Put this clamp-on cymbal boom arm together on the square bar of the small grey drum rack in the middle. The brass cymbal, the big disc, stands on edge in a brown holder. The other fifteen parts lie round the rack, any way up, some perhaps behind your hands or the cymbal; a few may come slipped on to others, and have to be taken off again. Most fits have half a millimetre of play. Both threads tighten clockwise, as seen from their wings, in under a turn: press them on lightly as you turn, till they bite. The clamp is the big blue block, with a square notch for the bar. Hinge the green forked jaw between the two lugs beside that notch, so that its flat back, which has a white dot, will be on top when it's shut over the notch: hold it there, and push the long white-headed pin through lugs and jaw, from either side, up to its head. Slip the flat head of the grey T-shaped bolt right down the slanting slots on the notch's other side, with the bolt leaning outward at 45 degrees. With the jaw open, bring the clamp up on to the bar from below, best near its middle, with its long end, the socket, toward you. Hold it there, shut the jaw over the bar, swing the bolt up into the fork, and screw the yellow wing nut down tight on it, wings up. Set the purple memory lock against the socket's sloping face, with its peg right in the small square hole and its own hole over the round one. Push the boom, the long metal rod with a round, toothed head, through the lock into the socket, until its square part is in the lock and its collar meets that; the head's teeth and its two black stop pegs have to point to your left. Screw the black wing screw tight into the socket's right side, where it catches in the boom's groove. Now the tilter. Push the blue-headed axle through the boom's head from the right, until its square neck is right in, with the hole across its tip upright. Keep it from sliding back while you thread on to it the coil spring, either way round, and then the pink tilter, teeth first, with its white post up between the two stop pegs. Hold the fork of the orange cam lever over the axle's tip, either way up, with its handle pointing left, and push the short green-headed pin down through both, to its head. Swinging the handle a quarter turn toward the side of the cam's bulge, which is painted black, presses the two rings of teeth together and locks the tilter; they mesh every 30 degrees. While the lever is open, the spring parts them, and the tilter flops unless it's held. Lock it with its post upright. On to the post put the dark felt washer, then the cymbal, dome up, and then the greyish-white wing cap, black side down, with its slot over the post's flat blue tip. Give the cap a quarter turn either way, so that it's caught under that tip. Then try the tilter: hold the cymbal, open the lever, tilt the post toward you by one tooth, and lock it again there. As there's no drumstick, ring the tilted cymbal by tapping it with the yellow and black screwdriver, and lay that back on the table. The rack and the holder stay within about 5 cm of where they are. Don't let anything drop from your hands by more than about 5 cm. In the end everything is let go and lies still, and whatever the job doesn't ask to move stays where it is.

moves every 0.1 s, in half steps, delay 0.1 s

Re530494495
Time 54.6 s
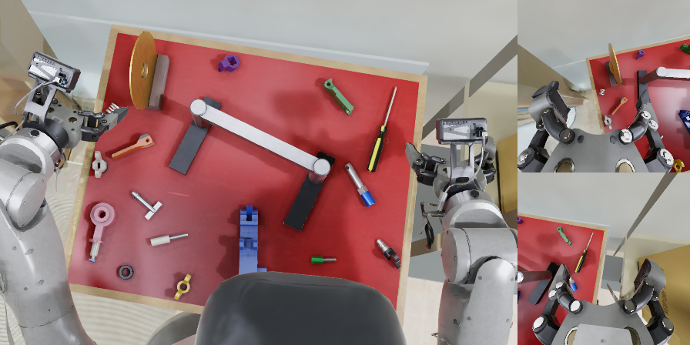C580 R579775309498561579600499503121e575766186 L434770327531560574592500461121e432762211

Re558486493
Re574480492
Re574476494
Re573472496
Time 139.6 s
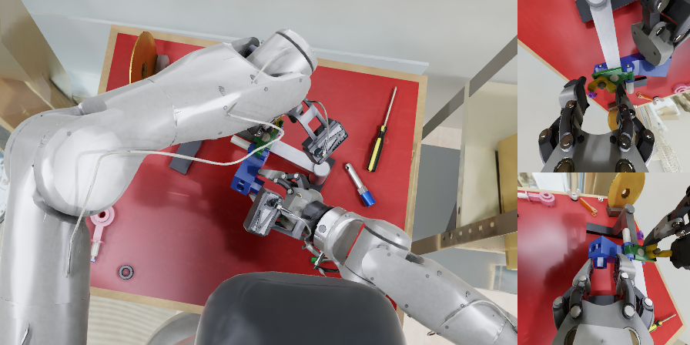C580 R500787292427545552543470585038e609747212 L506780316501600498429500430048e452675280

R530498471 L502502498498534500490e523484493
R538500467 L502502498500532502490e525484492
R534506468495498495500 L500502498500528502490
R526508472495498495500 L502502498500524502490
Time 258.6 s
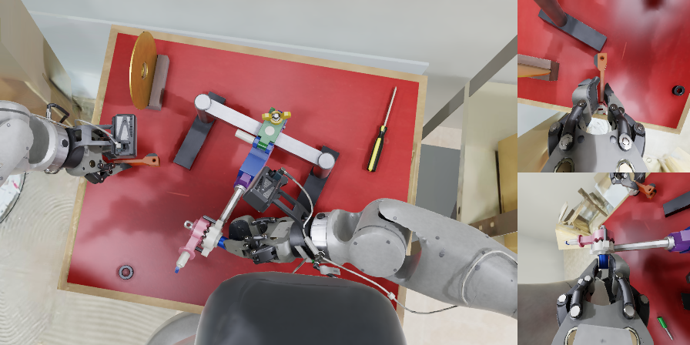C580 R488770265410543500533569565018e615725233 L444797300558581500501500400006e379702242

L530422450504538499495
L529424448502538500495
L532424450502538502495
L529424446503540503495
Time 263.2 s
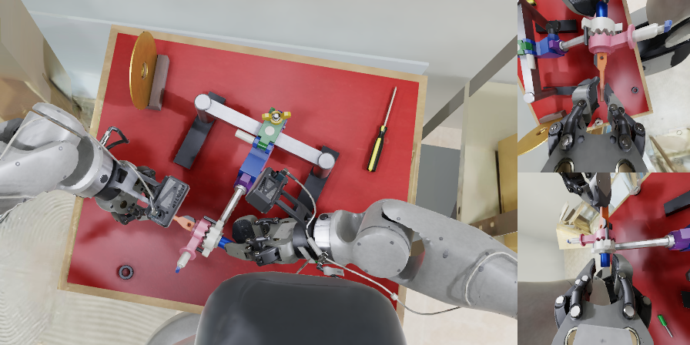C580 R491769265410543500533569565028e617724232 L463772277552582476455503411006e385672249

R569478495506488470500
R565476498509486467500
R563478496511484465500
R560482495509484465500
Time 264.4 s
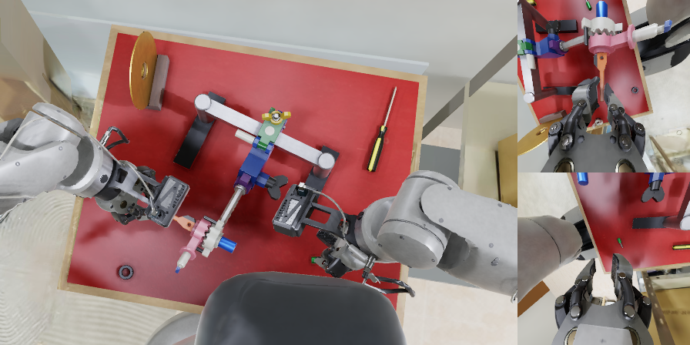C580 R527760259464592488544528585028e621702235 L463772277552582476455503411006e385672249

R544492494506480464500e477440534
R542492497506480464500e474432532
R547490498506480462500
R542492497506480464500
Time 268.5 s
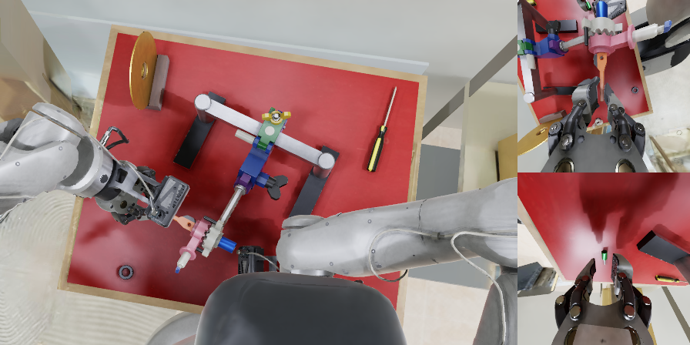C580 R527806259510600500500500600028e580693264 L463772277552582476455503411006e385672249

R502514498500498500495
R502512498
R500514498
R500514498
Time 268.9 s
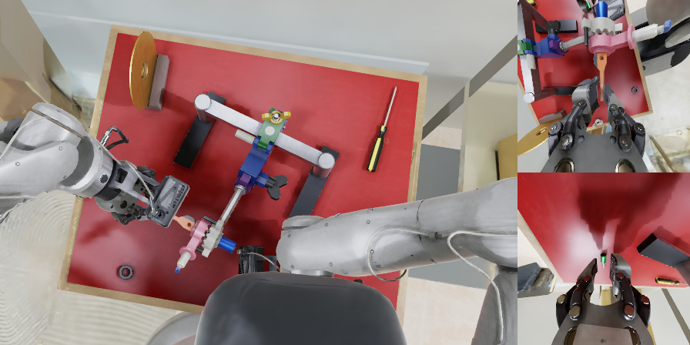C580 R527809260510600501499499600022e580694264 L463772277552582476455503411006e385672249

R499514496
R500516498
R502516498
R502510498
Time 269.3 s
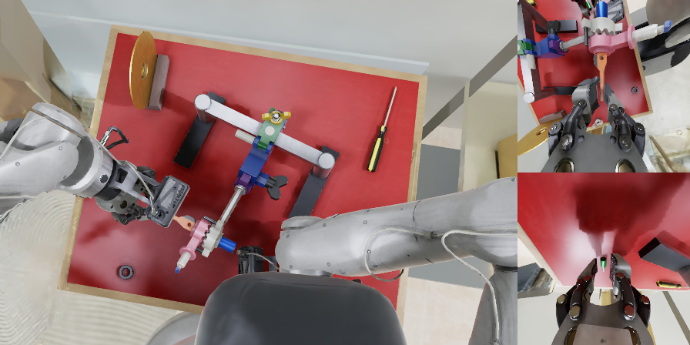C580 R527811260510600501499500600022e579696264 L463772277552582476455503411006e385672249

R502504498
R500502498
hold
hold
R500502498500500500477
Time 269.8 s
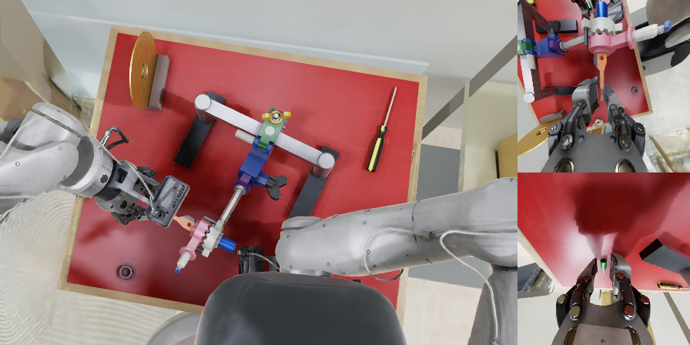C580 R527812260510600500499500600022e579697264 L463772277552582476455503411006e385672249

R500502498500500500477
R500502498500498500488
R500502498500498500490
R502502498500500500490
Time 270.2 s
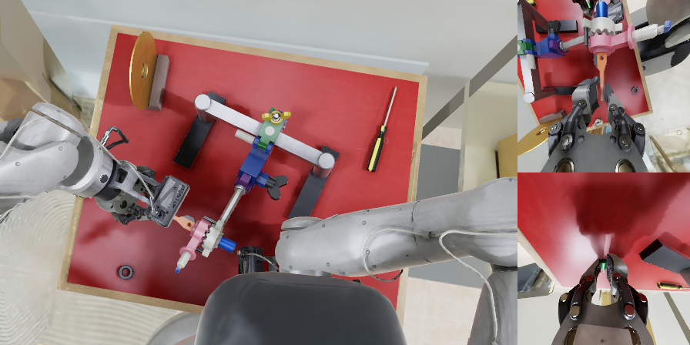C580 R527812260510600501499499600010e579696264 L463772277552582476455503411006e385672249

R502502498500500500490
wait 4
R498480498498492502490
R493458497497486505490
R486460501497474507490
R480472500496466509490
R477480499496462511490
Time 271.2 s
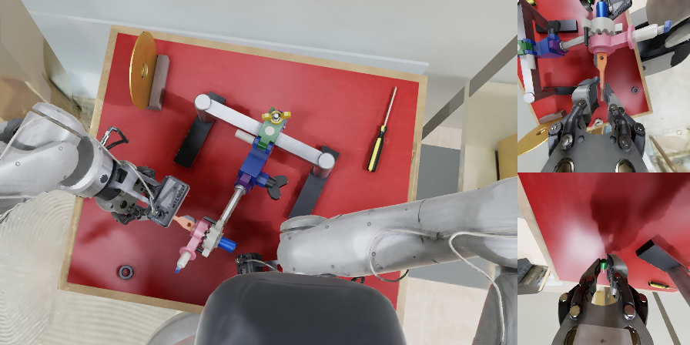C580 R525807259506600499485502599010e580692264 L463772277552582476455503411006e385672249

R477482499496462511490
R478478501494462512490
R478476503492464512490e513490495
R476464512490466512490e517488494
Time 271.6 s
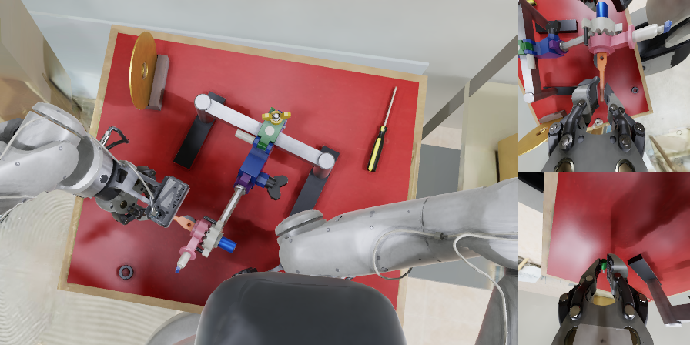C580 R521803258499600496458503591010e580688264 L463772277552582476455503411006e385672249

R473456518487468513490
R472448529485470514490
R470444531483472514490
R465436536480476519490
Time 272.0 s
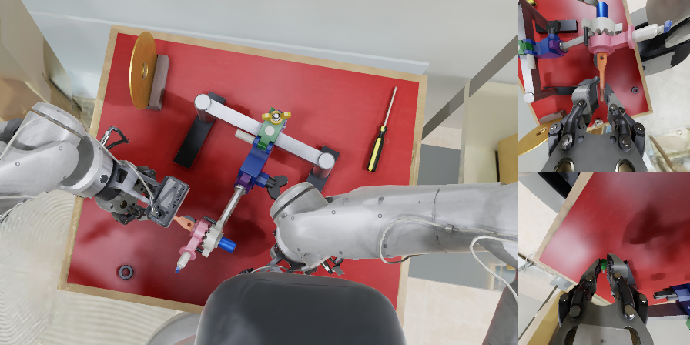C580 R515795260492598482436509576010e582685263 L463772277552582476455503411006e385672249

R464428539476482522490
R461424544474490522490
R458422542473494525490
R466428542476496522490e395392491
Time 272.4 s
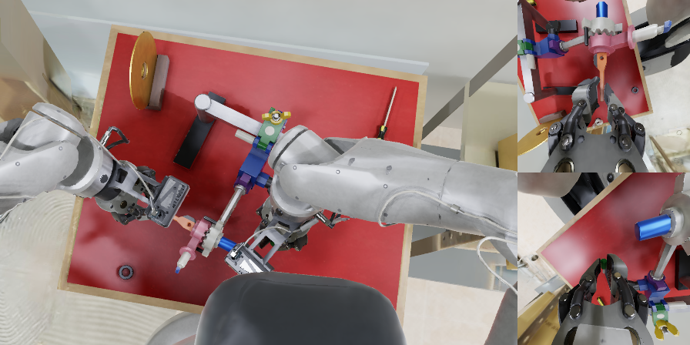C580 R507781266479590462426511566010e581682262 L463772277552582476455503411006e385672249

R468428538473498525490e403422489
R461430537471504527490e431462495
R458434534472510529490e457492501
R461450525476514528490
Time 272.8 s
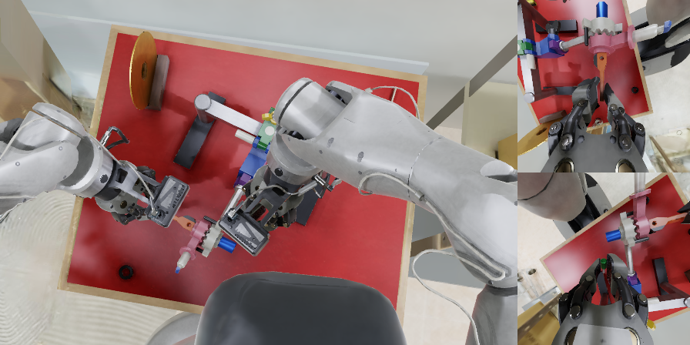C580 R499768270463576446425509565010e568671262 L463772277552582476455503411006e385672249

R463462517477514528490
R461468507476514530490e500528508
R458470505478516531490e495522507
R461480500482516529490
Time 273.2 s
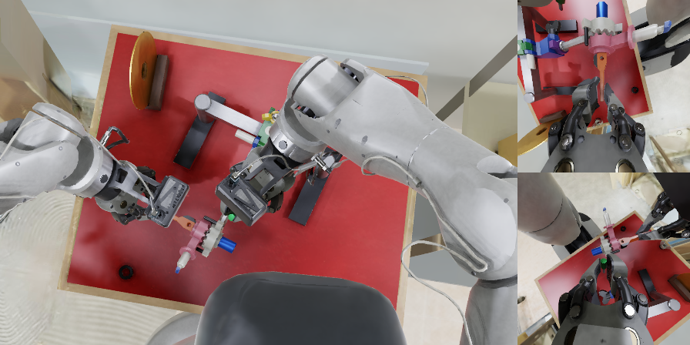C580 R490759273443556440430505571010e567675263 L463772277552582476455503411006e385672249

R460482495482518529490
R460482495480520531490
R461484490482518531490e501526506
R476490493488510519490e488508503
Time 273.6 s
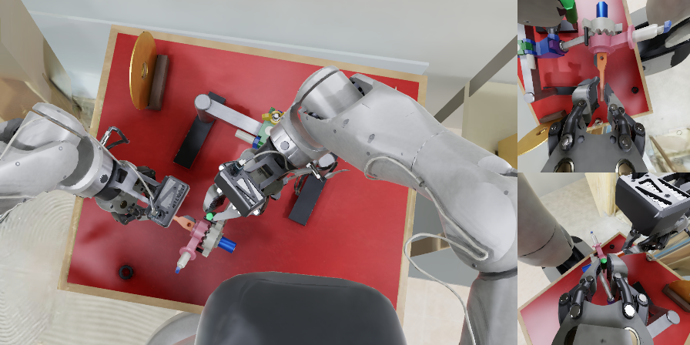C580 R482755273425534443439500579010e569681264 L463772277552582476455503411006e385672249

R481496490491508514490
R476492493490512519490
R477494491489510517490
R485494495492508512490
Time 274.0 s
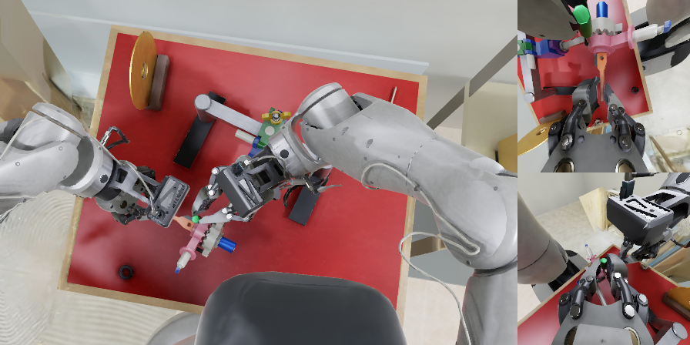C580 R477754272418521447445498584010e569684265 L463772277552582476455503411006e385672249

R487498499494506510490
R489504498495504507490e490512502
R489508498495504507490e488514503
R491512498497504507490
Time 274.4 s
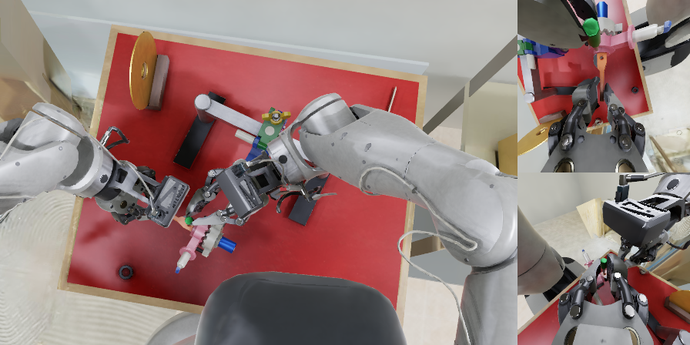C580 R475754271415513449449498586010e569688265 L463772277552582476455503411006e385672249

R491512498495504507490
R494508499495504505490
R496502501
hold
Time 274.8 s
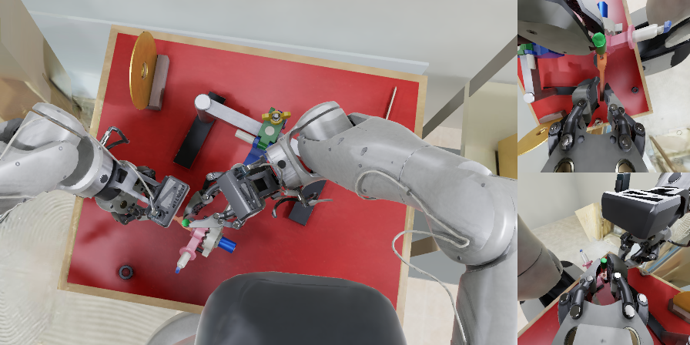C580 R474756271413509451451498587010e568691266 L463772277552582476455503411006e385672249

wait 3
R498502502502500498490
R500506502505500493490
R500508500503498495490
R500510498
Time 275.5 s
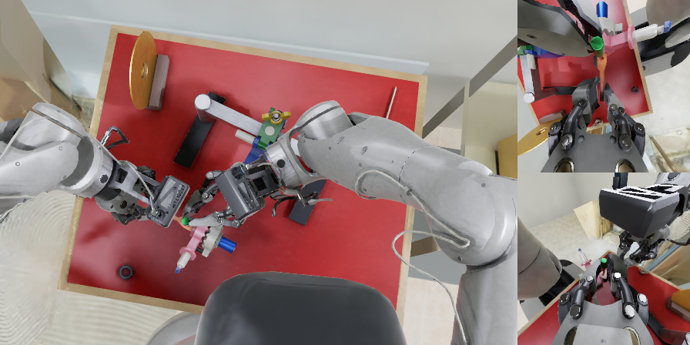C580 R473756271413511452451497587010e568691266 L463772277552582476455503411006e385672249

R500514498
R502516498
R502514498
R500514498
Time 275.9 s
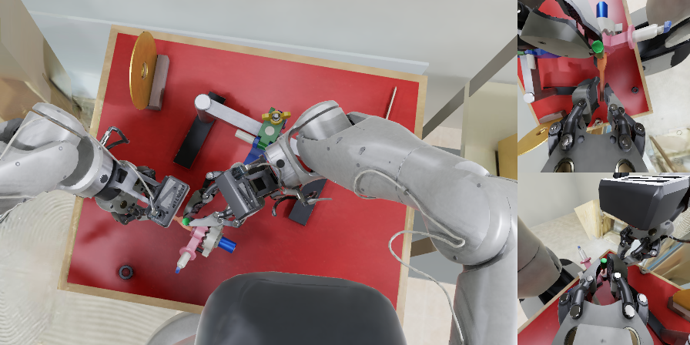C580 R473758271413511451451498587010e567692266 L463772277552582476455503411006e385672249

R500516498
R500516498
R500510500
R500506500
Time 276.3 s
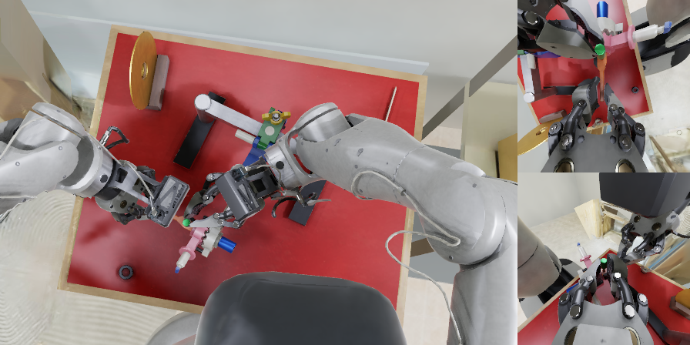C580 R473761271414511451451498587010e567694266 L463772277552582477455503411006e385672249

hold
hold
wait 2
R500500500500500500514
R500500500500500500509
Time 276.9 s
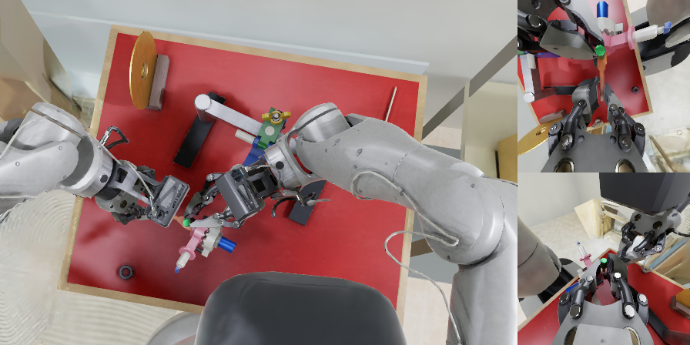C580 R473761271414511451450498587011e567694266 L463772277552582477455503411006e385672249

R500500500500500500507
hold
hold
hold
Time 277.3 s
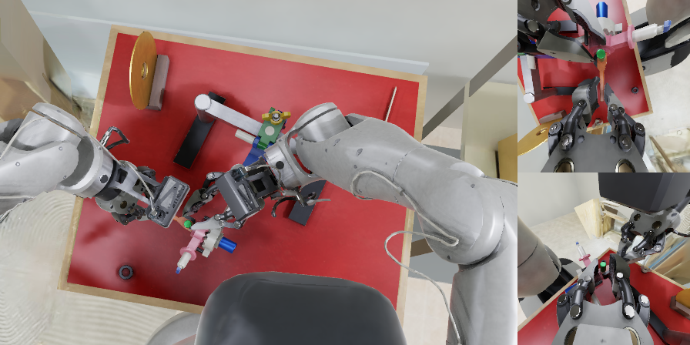C580 R473761271414512451450498587019e567694266 L463772277552582476455503411006e385672249

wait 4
R512482497504498507517
R521464495508496517517
R524462499512496528511
R518468500516494535500e536538496
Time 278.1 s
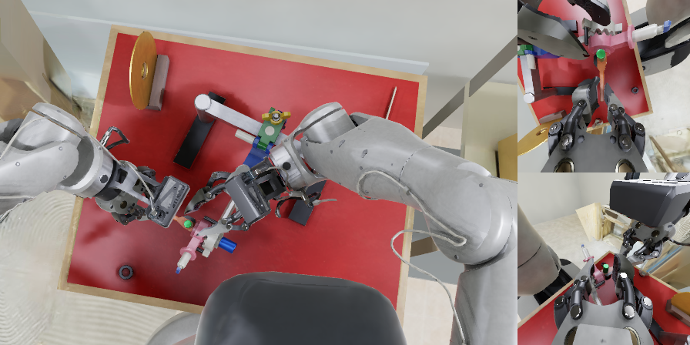C580 R476757270414506449449490585034e569694266 L463772277552582476455503411006e385672249

R516476498516494535500e534554495
R515472503515496538500
R516474500515494538500
R516478500517494537500
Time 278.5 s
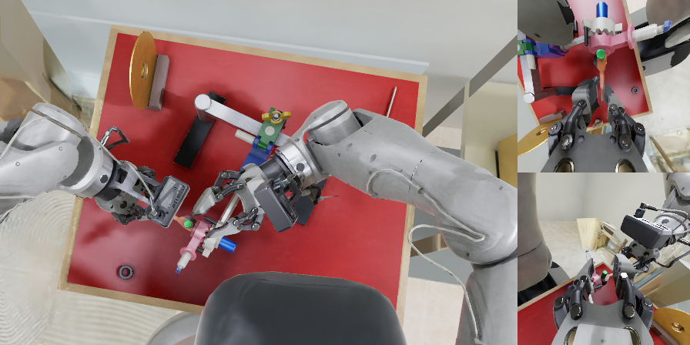C580 R480751269418491444450467580035e574703265 L463772277552582476455503411006e385672249

R514480499516494535500e523568485
R512478497516494535500e551622460
R506478507516514533500
R501482514518530533500
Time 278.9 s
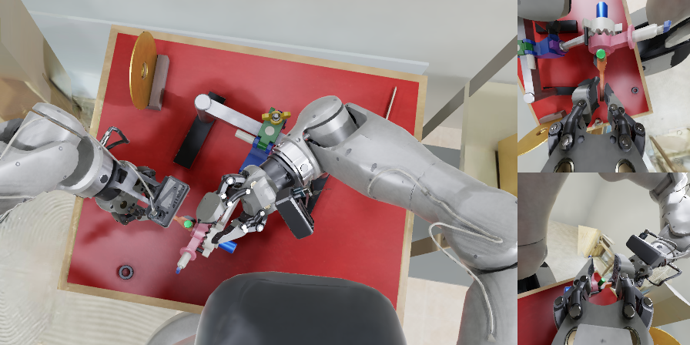C580 R482748267424480438456446571035e578716261 L463772277552582476455503411006e385672249

R498496502517532521500
R491500498516534515500e560530464
R494508491515534503500e569524460
R497512486513536495500
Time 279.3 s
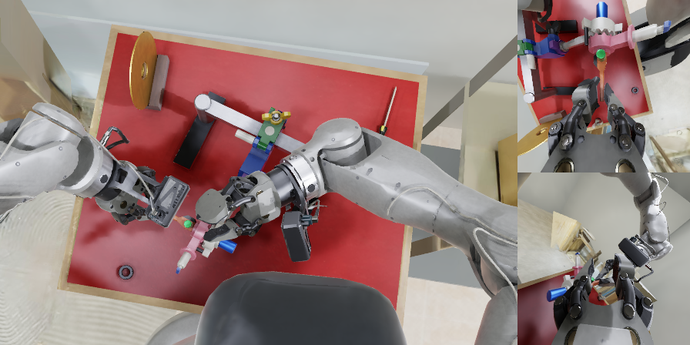C580 R480748268414477453480431570035e589722255 L463772277552582476455503411006e385672249

R504518481511534487500
R507524476510530479500
R506528474509528475500
R505528474509530475500
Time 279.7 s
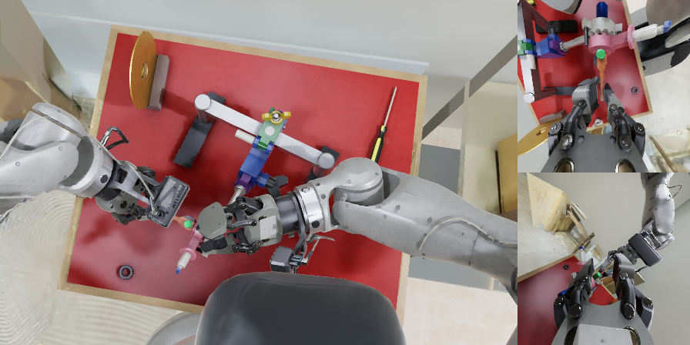C580 R479753265404491474488427567035e602722248 L463772277552582476455503411006e385672249

R506528472509530475500
R506528472509528475500
R504526472509528477500
R502526473509530477500
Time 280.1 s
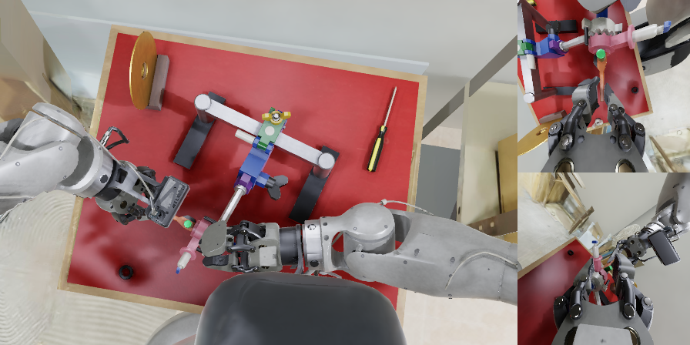C580 R479760260401511495489424564035e611720242 L463772277552582476455503411006e385672249

R491522479508524480500
R482516485505518485500
R478510493504512489500
R480502494501504496500
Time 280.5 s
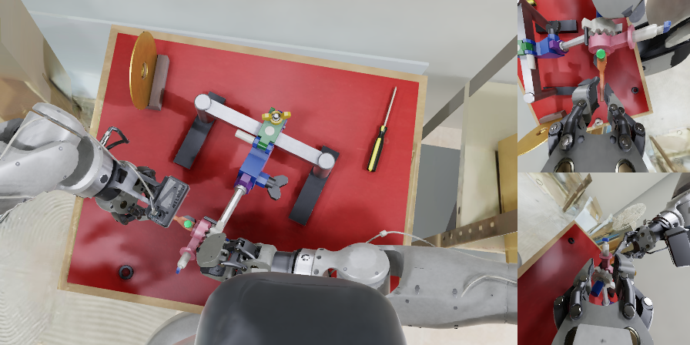C580 R478765258404524513489422562035e612720240 L463772277552582476455503411006e385672249

R482498502
R485498507
R486498511
R486498509
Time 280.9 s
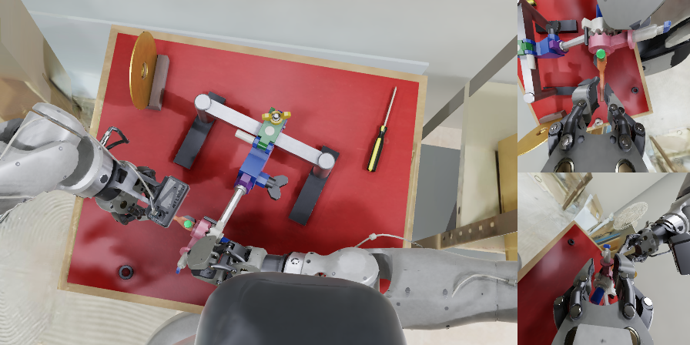C580 R474765258404525514489422562035e610722242 L463772277552582476455503411006e385672249

R486498509
R491500506
R497500505
R501500504
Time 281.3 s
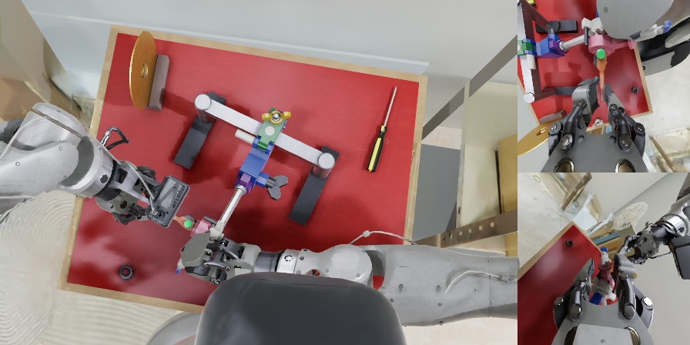C580 R472765259404525514489422562035e608722243 L463772277552582476455503411006e385672249

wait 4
R502492508486506501495
R503486514470510505495
R503482516464510506500
R505484515464510506500
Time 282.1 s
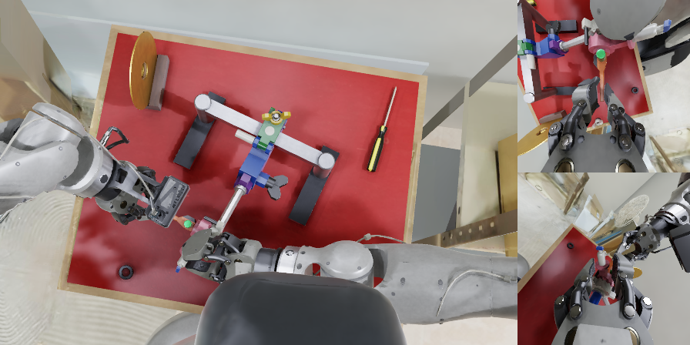C580 R473763261404525514493432573031e608722243 L463772277552582476455503411006e385672249

R508484517465510508500
R507484515465510508500
R508488519464510506500
R511490520464510506500
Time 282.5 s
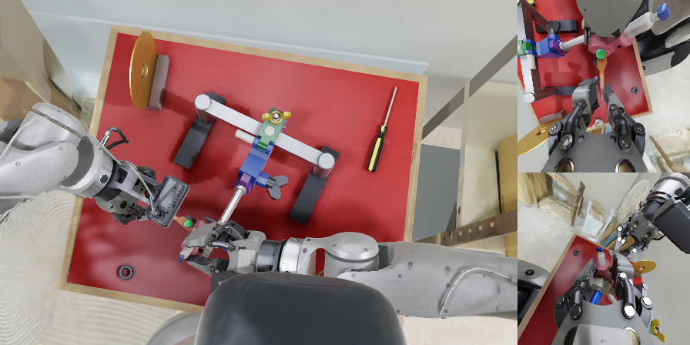C580 R474760263404525514501454589031e610723241 L463772277552582476455503411006e385672249

R511492522464510506500
R511494520464510506500
R507496513480508502500e504510489
R507498513484506502500e504512489
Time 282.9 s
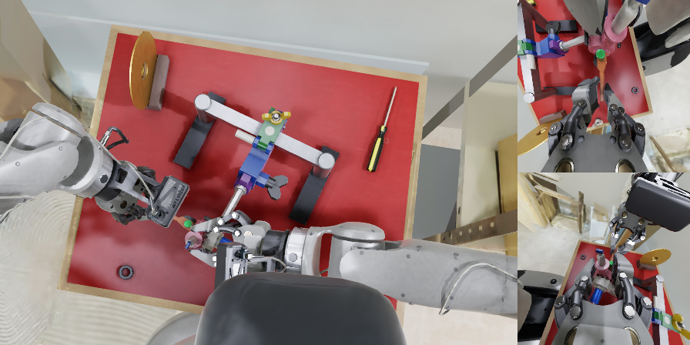C580 R475759266404525514509477597031e611723239 L463772277552582476455503411006e385672249

R507498511476506503500
R507498515478508503500
R507500513478508503500
R507500513474506504500
